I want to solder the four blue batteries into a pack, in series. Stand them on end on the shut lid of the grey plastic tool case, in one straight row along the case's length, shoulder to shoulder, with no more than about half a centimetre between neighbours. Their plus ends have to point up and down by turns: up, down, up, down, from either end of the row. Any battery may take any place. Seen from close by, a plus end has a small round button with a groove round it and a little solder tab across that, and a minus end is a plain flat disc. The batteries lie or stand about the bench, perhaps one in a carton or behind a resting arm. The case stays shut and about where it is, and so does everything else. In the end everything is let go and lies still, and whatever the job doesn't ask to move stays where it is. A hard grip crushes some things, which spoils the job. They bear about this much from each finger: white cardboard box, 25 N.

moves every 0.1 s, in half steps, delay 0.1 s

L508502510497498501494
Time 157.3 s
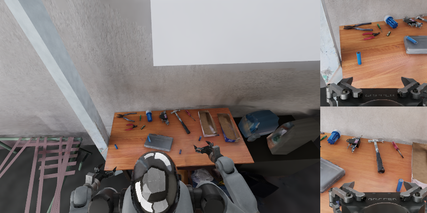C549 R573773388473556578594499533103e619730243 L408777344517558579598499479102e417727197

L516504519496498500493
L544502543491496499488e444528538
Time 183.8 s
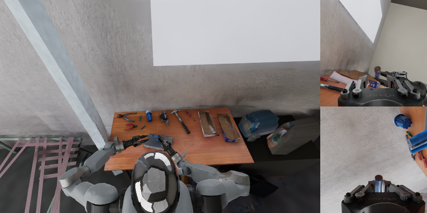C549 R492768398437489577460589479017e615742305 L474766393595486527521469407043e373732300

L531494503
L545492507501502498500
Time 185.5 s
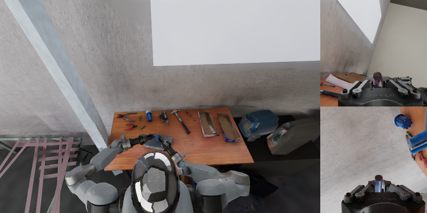C549 R492768398437489577460589479017e615742305 L487763396595485526520469407018e378736304

hold
R500500500500500500514
R500500500500500500514
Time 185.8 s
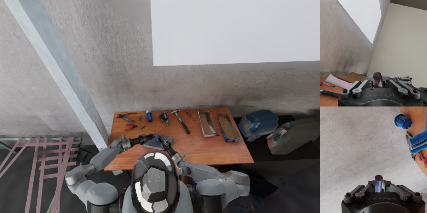C549 R492768398437489577460589479017e615742305 L487763396595485526520469407018e378736304

R500500500500500500513
R500500500500500500505e493520473 L500498504
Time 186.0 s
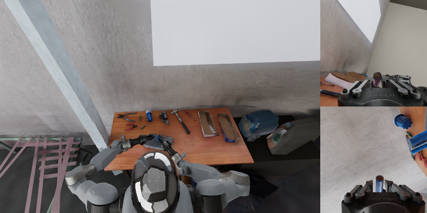C549 R492768398437489577460589479027e615742304 L487764395596485525520469407018e378736304

R505500491e499520460
R512502484
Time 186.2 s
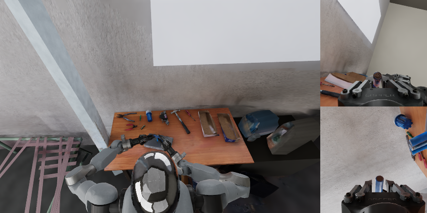C549 R493767398437489577460589480029e614743302 L487764396596485525520469407018e378737304

R525504464 L486496501499500502490
R541506448 L475492499500500504490
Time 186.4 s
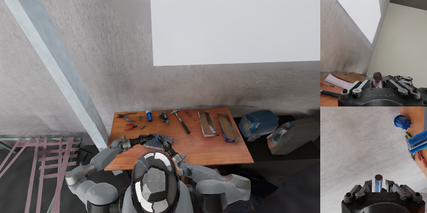C549 R494768396437489577459589479029e615743299 L487764396596485525520469407018e378736304

R545506438e534478434 L476462504502502515490
R543502437e533476431 L488434509504506528490
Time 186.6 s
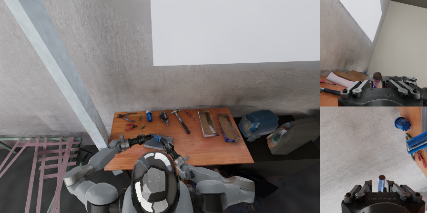C549 R499768391437489577460589480029e619741295 L484763396596489525521469407018e375734303

R533494457 L497424536507512539490
R521492473 L505438557509516547490
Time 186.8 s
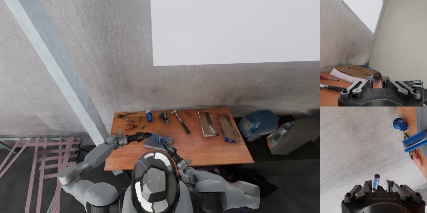C549 R503768386437490577460589479029e622738289 L482757398597501523522472406018e372727305

R507492485 L503492560508514552490e520464571
R501498494 L499546551507514554490e531478568
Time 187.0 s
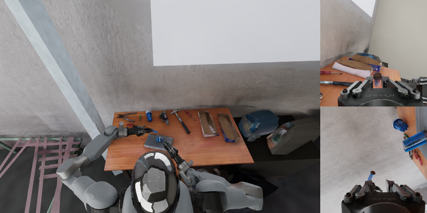C549 R505768384437490577460589479029e623737288 L483753404597518517521479404018e373722311

R498498496e497508482 L497580531504514554490
Re496510479 L497578524506514555490
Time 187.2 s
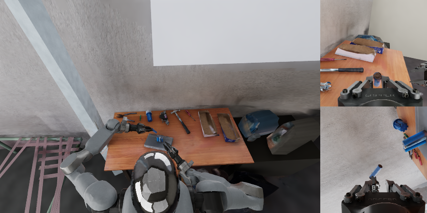C549 R505767383437490577460589479029e623736287 L483760408592537513519485403018e376720318

L497586512506514555490
L500586507505514553490
